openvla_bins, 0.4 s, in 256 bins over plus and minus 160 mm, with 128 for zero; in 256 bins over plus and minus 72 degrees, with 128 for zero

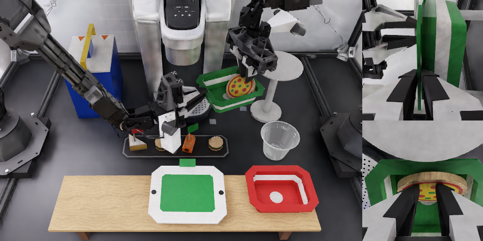R 160 -112 773, 0 68 73, 41 66 -62, 17. L 50 -72 751, 91 -34 25, 5 66 75, 4. Camera 668, -1 -68 -74

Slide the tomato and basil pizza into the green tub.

126 118 115 128 128 128 75 128 127 129 128 128 128 0
